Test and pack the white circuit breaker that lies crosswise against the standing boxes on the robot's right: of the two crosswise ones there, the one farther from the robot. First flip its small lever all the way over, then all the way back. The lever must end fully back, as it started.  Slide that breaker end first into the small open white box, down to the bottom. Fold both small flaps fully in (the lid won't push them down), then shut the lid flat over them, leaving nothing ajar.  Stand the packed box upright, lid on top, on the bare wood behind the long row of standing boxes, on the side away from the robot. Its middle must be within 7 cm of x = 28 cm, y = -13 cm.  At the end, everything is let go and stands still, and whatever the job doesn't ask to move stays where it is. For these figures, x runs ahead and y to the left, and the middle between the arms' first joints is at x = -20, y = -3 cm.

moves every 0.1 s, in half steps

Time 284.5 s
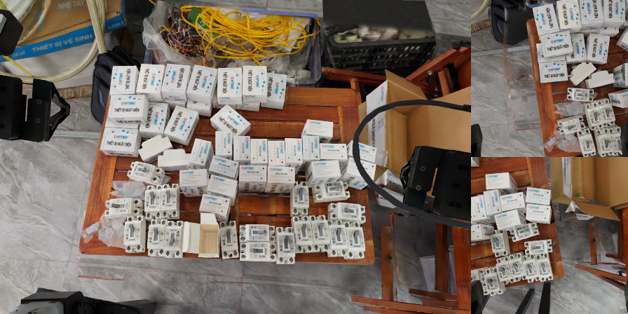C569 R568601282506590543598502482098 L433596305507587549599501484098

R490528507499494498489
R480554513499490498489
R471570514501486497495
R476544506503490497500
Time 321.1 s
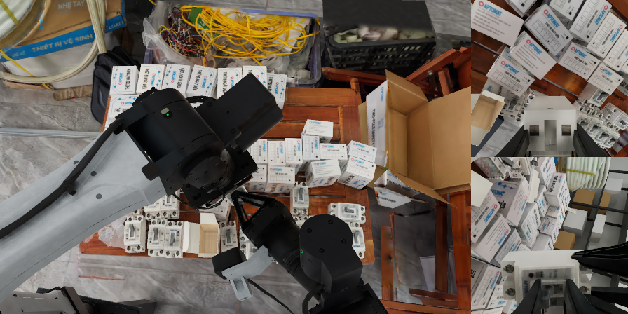C569 R501632283437539567466408521017 L497629290515598516583479551030

R496478500506498504500 L498506501
R496478500506498504500 L500506500
R496478500506498504500 L500506500
R496478500508498503500 L500506500
R496478500508498503500 L500506500
R496480502506498504500 L500506500
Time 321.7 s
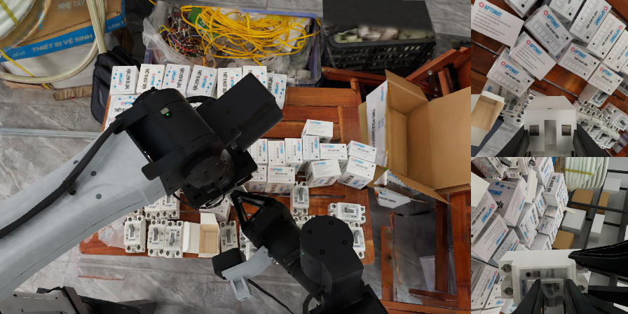C569 R501631283437538568466408520017 L497629290515598516583479551030

R496484502505498502500 L500506500
R496486502 L499506498
R496486502 L499506498
R496486502 L499506498
R496486502 L500506500
R498486501 L500506500
R498486501 L499506498
R496486502 L501506497
R496488502 L499506498
R496488502 L500506500
R498488501 L500506500
R496488502 L500506500
R496488502 L500506500
R496488502 L499506498
R518484481502498504511 L500504500
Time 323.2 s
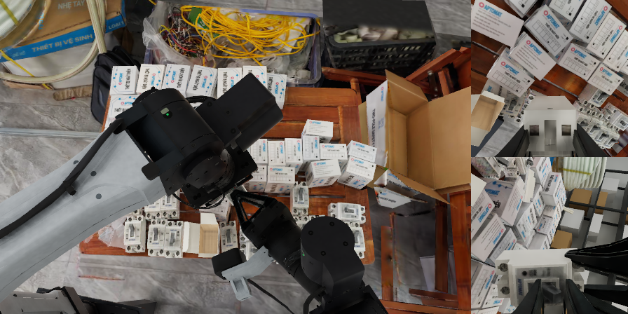C569 R501630283436537568467408519019 L497629290515598516583479551030

R540478461499498503511 L500502500
R549480453499498503505 L498500501
R535490465485498506507
R521500478469498509507
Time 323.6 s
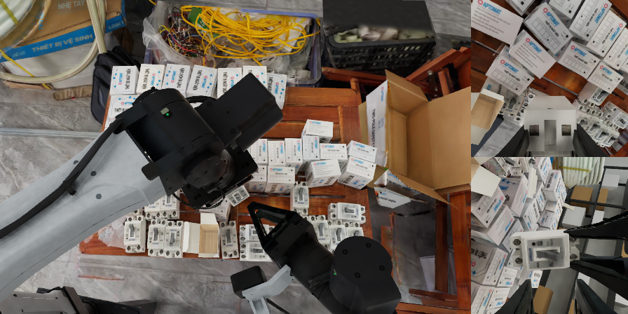C569 R508628276437539567469408525032 L497629289515598516583479551030

R515506485457498512510
R514500492457500516507
R512504493455502517509 L496500486507512510490
R510508493453502518506 L493500473515522520490
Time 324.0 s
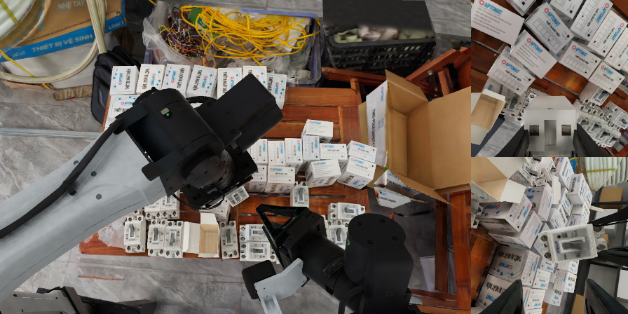C569 R512631274436552557474416548045 L497629289514598516585480550030

R512508493454504520509 L487498464521530528490
R513508494454504520507 L481494460525536533490
R512506493454504520510 L472492464528536534490
R513504494454504520507 L471490467530536535490
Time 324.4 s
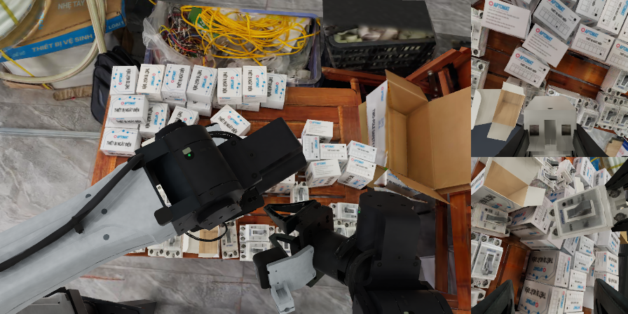C569 R514634273435561545482429568056 L497628282505597522593488534030

R513504494454504520509 L469490468530536535490
R514504496456504519507 L469492470530536535490
R512504497458502518510 L470492471530536535490
R514504496460502517507 L472492475530536535490
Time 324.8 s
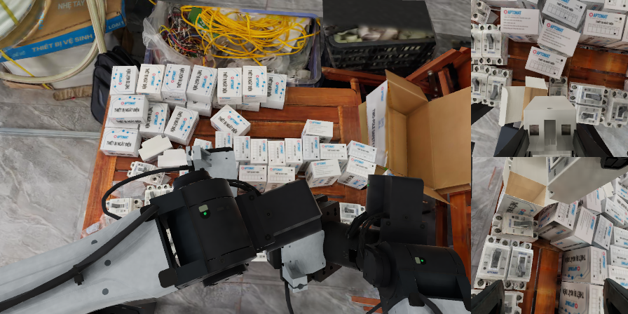C569 R518638272431567527491455589070 L494627274493594534599503511030

R514504498462502518509 L478508479524530531490
R515504500462504518506 L482522484519522529490
R512502502468502516509 L486534493512514523490
R510500502476502515507 L491538499506508519490
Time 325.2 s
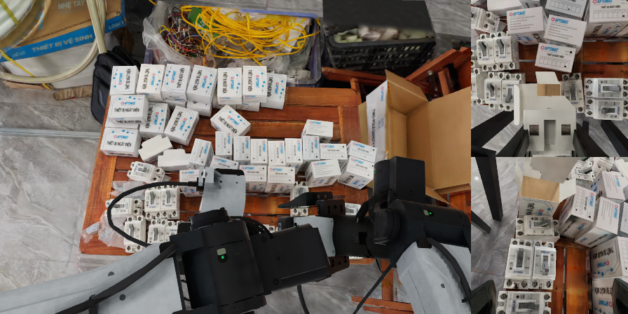C569 R520640271428568514496476597080 L493629270488591540599512501030

R508498503481502512500 L493540503503504516490
R507496501485502511500 L497538503501504513490
R506494504487502510500 L499532503502504510490
R508498503483504512507 L496526502502502510490
